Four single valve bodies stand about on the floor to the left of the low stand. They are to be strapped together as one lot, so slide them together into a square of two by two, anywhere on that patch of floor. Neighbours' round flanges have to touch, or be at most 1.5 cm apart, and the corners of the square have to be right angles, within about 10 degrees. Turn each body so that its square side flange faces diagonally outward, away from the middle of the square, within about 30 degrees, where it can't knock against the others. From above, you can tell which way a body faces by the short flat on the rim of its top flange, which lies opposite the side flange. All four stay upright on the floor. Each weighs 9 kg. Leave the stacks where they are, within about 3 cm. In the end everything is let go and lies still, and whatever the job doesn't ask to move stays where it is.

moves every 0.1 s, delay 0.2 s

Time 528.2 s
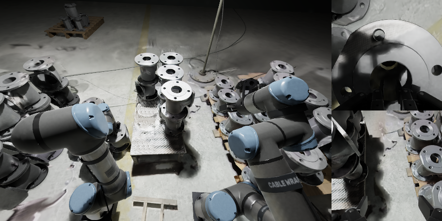C550 R589625353500587549600502497087 L412735380499600500557500582024

L501502499
L501502499
L501502499
L500500500
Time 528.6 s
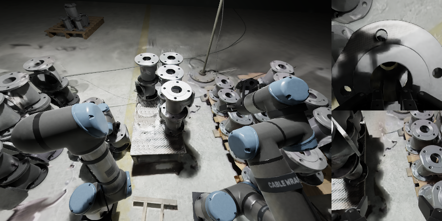C550 R589625353500587549600502497087 L412735380500600500554500584024

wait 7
L495499503500503500500
L490499506500506500500
L488498508500507500500
L490493508500509500483
L493488505500511500483
L496476503500512500483
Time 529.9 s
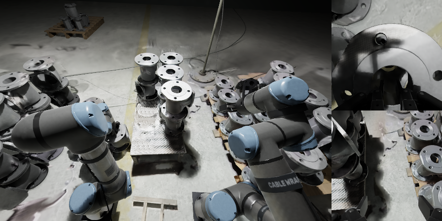C550 R589625353500587549600502497087 L410735381500600500557500582024

L498466502500513501490
L499462502500514501493
L499462502500514501500
L499471502500511500500
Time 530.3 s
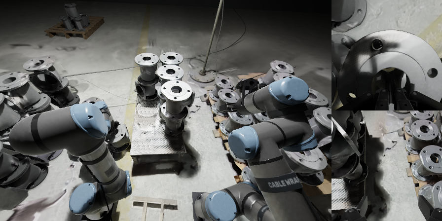C550 R589625353500587549600502497087 L409731382500600499564500577007

L499480501501508500500
L499488501501504500500
L500493501
L500495501
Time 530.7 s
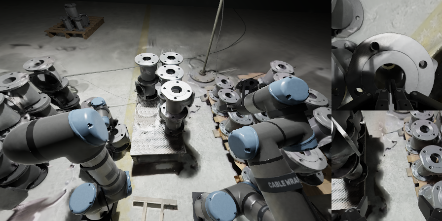C550 R589625353500587549600502497087 L409724382500600499571501570007

L500497501
L500498501
hold
hold
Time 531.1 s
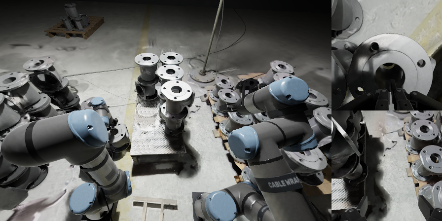C550 R589625353500587549600502497087 L409723382500600500572500569007

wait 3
L498499503
L492498512500501500500
L482495526499502500500
L470493543499503500500
L457490559499504500500
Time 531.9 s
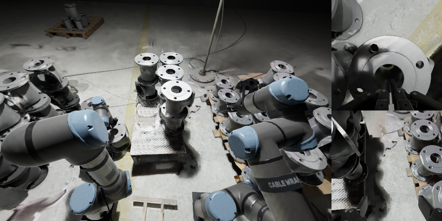C550 R589625353500587549600502497087 L409722384500600500572500569007

L444489574500505500500
L433489585500506500500
L423490592500507500500
L415492596500508500500
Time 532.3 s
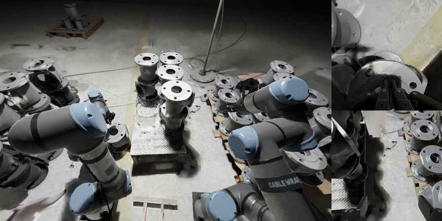C550 R589625353500587549600502497087 L400719397500600500574500567007

L410495596499508500500
L429498573499506500500
L427500569499506500500
L425503566499506500500
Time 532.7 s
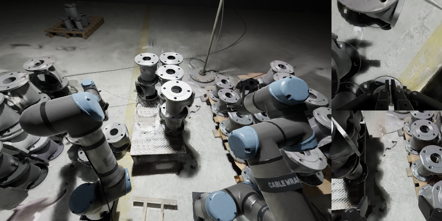C550 R589625353500587549600502497087 L381717420500600500578500562007

L420506566500507500500
L417509564500507500500
L419511558500507500500
L426512549500507500500
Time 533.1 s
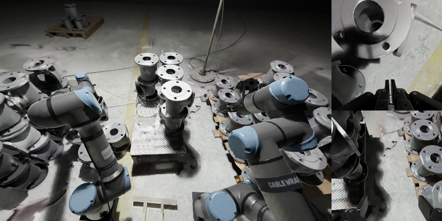C550 R589625353500587549600502497087 L363717438500600500581500558007

L436513540500506500500
L448512530499505500500
L462510520499503499500
L476507512
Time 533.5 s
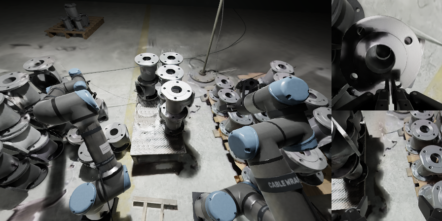C550 R589625353500587549600502497087 L345719451500600500584500554007

L486505506
L493504503
L497503501
L498503500
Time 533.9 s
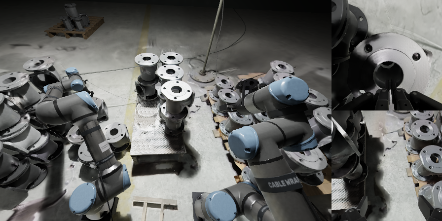C550 R589625353500587549600502497087 L338721455500600500585500552007

L499502499
hold
hold
hold
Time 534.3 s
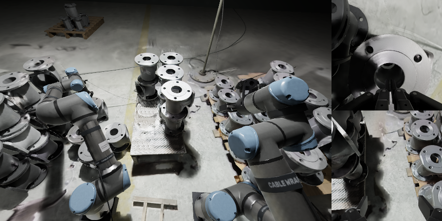C550 R589625353500587549600502497087 L338721455500600499586500552007

hold
L501504500500502500500
L501508500500504501500
L501511501501506501500
L501514501501507501500
L501512501500505500500
L501512501500505500500
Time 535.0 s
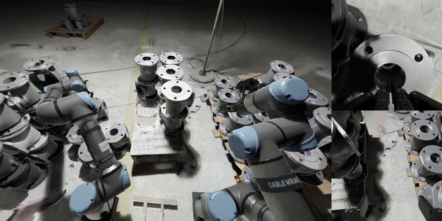C550 R589625353500587549600502497087 L338723455500600500587500550007

L501512501500505500500
L501511501500504500500
L501511500500505500500
L501511500500504500500
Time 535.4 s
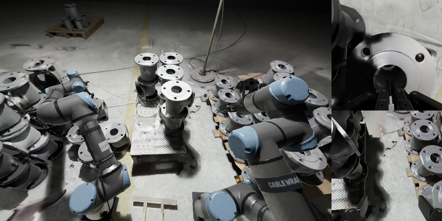C550 R589625353500587549600502497087 L338725455500600500589500546007

L500510500500504500500
L500509501500504500500
L500509501500503500500
L500508501500503500500
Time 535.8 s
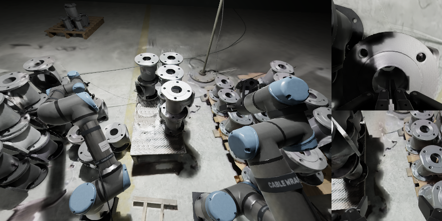C550 R589625353500587549600502497087 L338728455500600500591500542007

L500507500
L500507500500503500500
L501506500
L501506500
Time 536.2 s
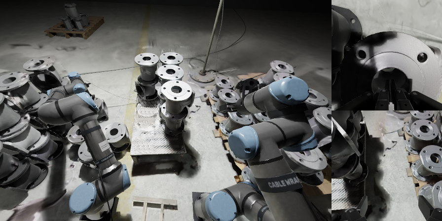C550 R589625353500587549600502497087 L338730455500600500592500540007

L500505501501502500500
L500505501
L500504501500502500500
L500504500
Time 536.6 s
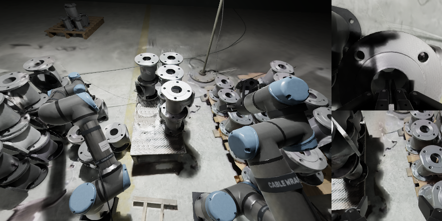C550 R589625353500587549600502497087 L338731455500600500592500538007

L500504500500502500500
L500504500
L500504501
L500505500500502501500
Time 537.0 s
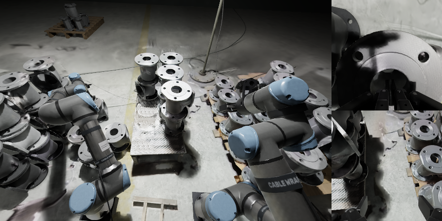C550 R589625353500587549600502497087 L338732455500600500593500537007

L500505500
L500504500
L500503500
L500502501
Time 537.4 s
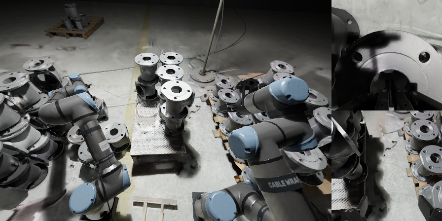C550 R589625353500587549600502497087 L338733455500600500593500536007

hold
hold
hold
hold
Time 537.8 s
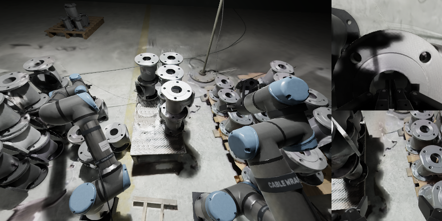C550 R589625353500587549600502497087 L338734455500600500594500535007

hold
hold
hold
hold
hold
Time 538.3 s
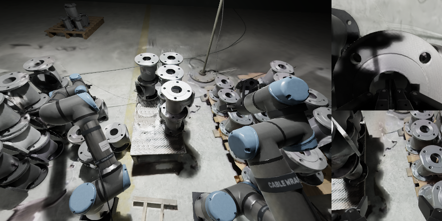C550 R589625353500587549600502497087 L338734455499600500594501535007

hold
L501499499500495499514
L501499499500490499514
L502499497500485500519
L503499496500481500519
L505499494501479500511
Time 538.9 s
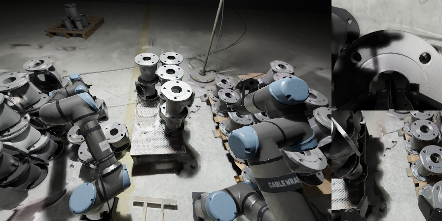C550 R589625353500587549600502497087 L338734455500600500592500539011

L507498492501478500507
L509497491501478500500
L510497491501478500500
L511497490500477500500
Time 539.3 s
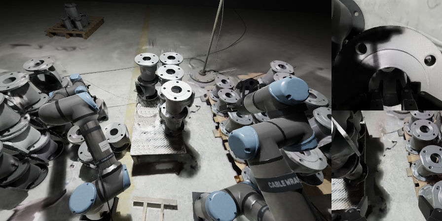C550 R589625353500587549600502497087 L339734454500600500585500553026

L511497490500477500500
L512499489499477500500
L513500489500478500500
L514500489500478500500
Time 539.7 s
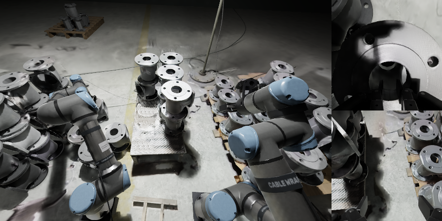C550 R589625353500587549600502497087 L341733452500600501573500569026

L514501489500478500500
L515501489500478500500
L515500489500478500500
L515500489500478500500
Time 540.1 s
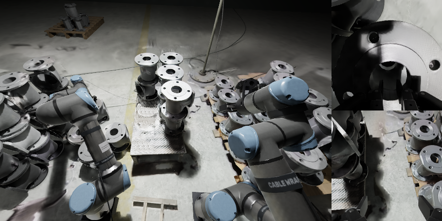C550 R589625353500587549600502497087 L343733449499600501558500581026

L515499489500478499500
L515499489500478499500
L515500490500478499500
L515500490500478499500
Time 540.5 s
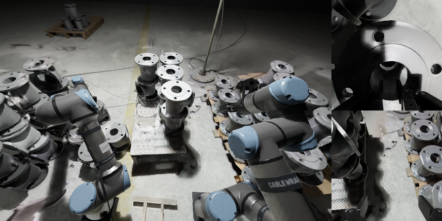C550 R589625353500587549600502497087 L346733447499600501542500591027

L515501490499478499500
L515501490499477500500
L515501489499477500500
L515501489500477500500
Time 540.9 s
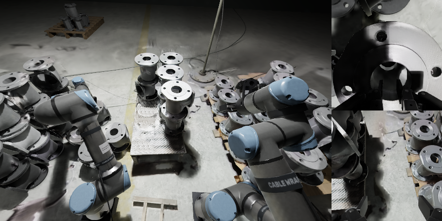C550 R589625353500587549600502497087 L348733445499600501524499597027

L515501489500478500500
L515501489500478499500
L515501489500478499500
L515502489500478499500
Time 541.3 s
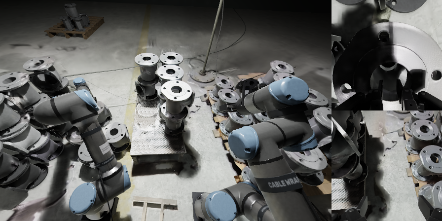C550 R589625353500587549600502497087 L351733442499600501505499600027

L515502489500478499500
L515502489500478500500
L515502489500478500500
L515502489500478500500
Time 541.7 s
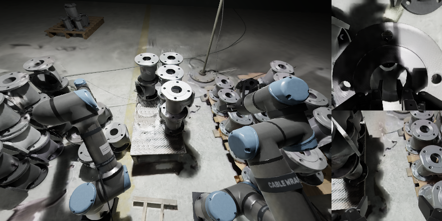C550 R589625353500587549600502497087 L354733440499600501486499599027

L515502489500478499500
L515501489500478499500
L515501489499478499500
L516500489499478499500
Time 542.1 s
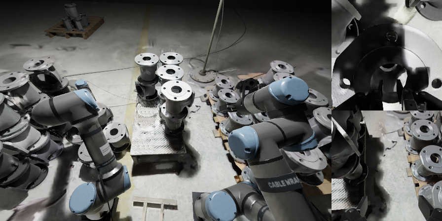C550 R589625353500587549600502497087 L356734437499600501468499595027

L516500489499478499500
L515500488500478500500
L515501488500477500500
L515501488500477500500
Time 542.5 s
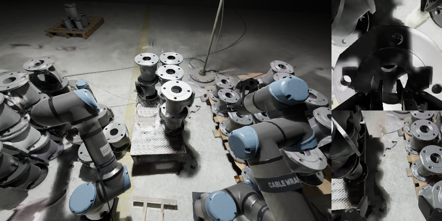C550 R589625353500587549600502497087 L359734435499600500451499587027

L515501488500477499500
L515502488500478499500
L515502488500478499500
L515502489500478499500
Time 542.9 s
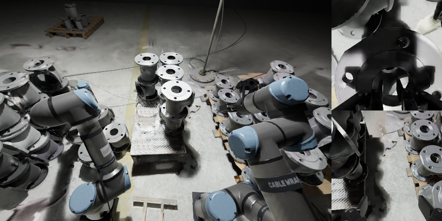C550 R589625353500587549600502497087 L361734432499600500435499576027

L515502489500478499500
L515501489500478499500
L515502488500478500500
L514501488499478500500
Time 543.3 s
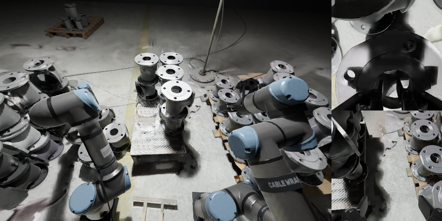C550 R589625353500587549600502497087 L364734430499600501422499562027

L514502487499478500500
L514502487499478499500
L514502487500478499500
L514502487500478499500
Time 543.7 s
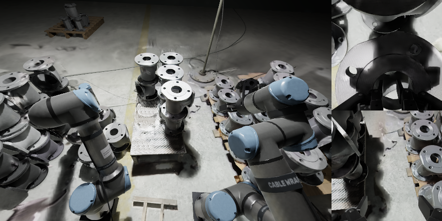C550 R589625353500587549600502497087 L367734427499600500412499547027

L514502487500478499500
L514502487500478499500
L513502487499478500500
L513501486499478500500
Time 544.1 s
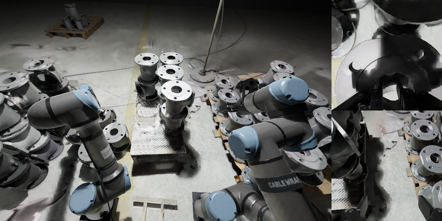C550 R589625353500587549600502497087 L369734424499600501404499529027

L513501486499478500500
L513501486499478500500
L513501486500478499500
L511502489500483499500
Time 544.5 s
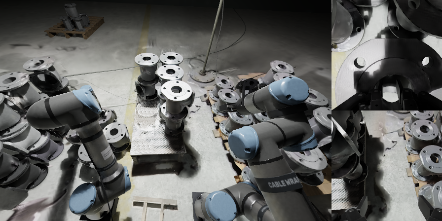C550 R589625353500587549600502497087 L371734422499600500401499511027

L511502489500484499500
L510502490500484499500
L509501491499486499500
L510501491499486499500
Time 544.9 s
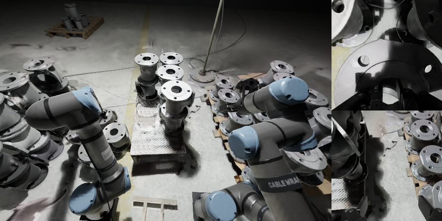C550 R589625353500587549600502497087 L373734419499600500400499494027

L510500491499487499500
L510501491499487500500
L509502492500490500500
L508502492500490500500
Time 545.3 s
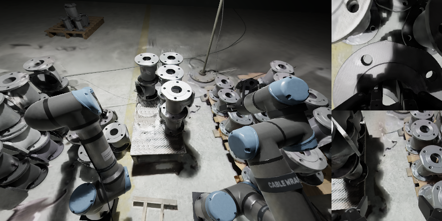C550 R589625353500587549600502497087 L374734417499600500402499482027

L507503493500491500500
L506502493499491499500
L506502493499491499500
L506501493499492499500
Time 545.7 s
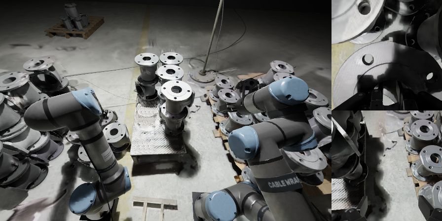C550 R589625353500587549600502497087 L376734416499600500404499474026

L506502493499494499500
L505502493499493500500
L505502494499493500500
L505502494500492500500
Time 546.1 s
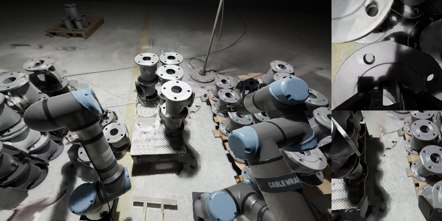C550 R589625353500587549600502497087 L377734415500600500406500467026

L505502494500491500500
L505503494500492500500
L505502495499488499500
L505501495499485499500
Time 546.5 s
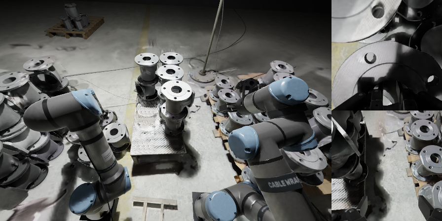C550 R589625353500587549600502497087 L377735414499600500408499461026

L504501496499485499500
L503501497499486499500
L501501498499487500500
L500502499499488500500
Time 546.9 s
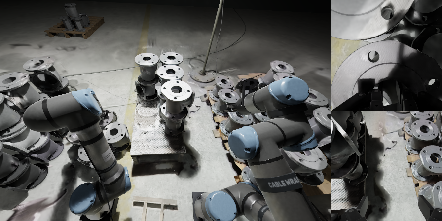C550 R589625353500587549600502497087 L377735414499600500413500451026

L500502500499491500500
L500502500500494500500
L500503499500496500500
L500504499
